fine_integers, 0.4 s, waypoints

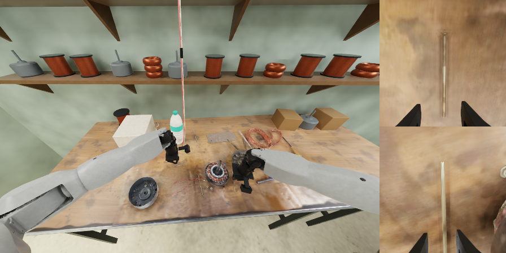R 459 -200 31, 3 13 -99, 18 97 13, 25. L 554 151 69, 3 -14 -99, -99 -13 -1, 35. Base. Camera 155 62 672, 77 0 -64, 0 -100 0
45861,-20035,3107,2855,31076,2096,2454,55398,15129,6921,22879,-20180,1702,3456,0,0,0

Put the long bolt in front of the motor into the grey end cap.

46034,-19915,1912,2849,31066,2093,2582,55398,15130,6921,22875,-20198,1681,3556,-24,5,-7
